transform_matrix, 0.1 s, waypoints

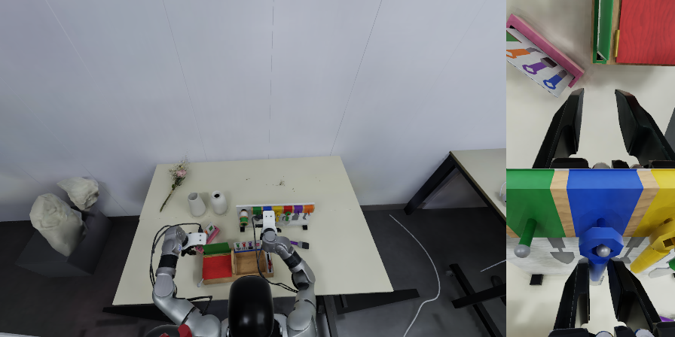R 431 -72 148, 86 -2 -52, -2 -100 0, 14. L 319 249 115, 3 -23 -97, -100 -7 -1, 30. Camera -54 -19 1076, 65 0 -76, -4 -100 -3
right matrix: 0.516 -0.020 0.856 0.431 -0.012 -1.000 -0.016 -0.072 0.856 -0.002 -0.517 0.148; gripper: 0.014
left matrix: 0.067 -0.997 0.030 0.319 -0.970 -0.072 -0.231 0.249 0.233 -0.014 -0.972 0.115; gripper: 0.030

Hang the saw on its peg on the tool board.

right matrix: 0.520 -0.031 0.854 0.438 -0.022 -1.000 -0.022 -0.073 0.854 -0.008 -0.520 0.147; gripper: 0.000
left matrix: 0.065 -0.998 0.027 0.318 -0.969 -0.070 -0.238 0.249 0.239 -0.011 -0.971 0.115
